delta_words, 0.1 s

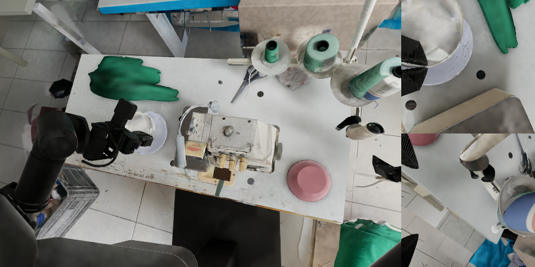R 329 742 100, -28 81 51, 89 2 45, 95. L -396 748 162, 11 97 23, 84 3 -54, 2. Camera 858, -26 94 21, 97 26 0

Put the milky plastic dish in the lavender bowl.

L right 8 down 3 tipaway 0 close 2
